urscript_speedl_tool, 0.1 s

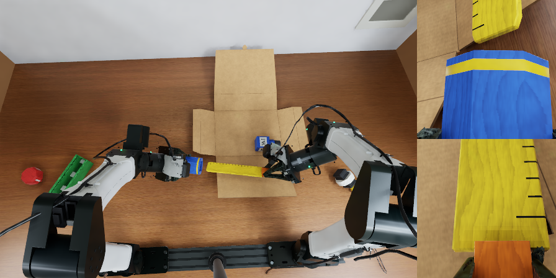R 175 711 173, -76 63 -15, 19 45 87, 20. L -77 737 205, 76 64 12, -11 32 -94, 53. Camera 797, -1 93 37, 100 1 0

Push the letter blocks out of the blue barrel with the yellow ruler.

speedl(in_tool([0.012, -0.017, 0.018, 0.00, 0.00, 0.00]), a=5) # right
rq_move(215) # right
speedl(in_tool([-0.019, -0.005, -0.002, 0.02, -0.05, -0.04]), a=5) # left
rq_move(222) # left
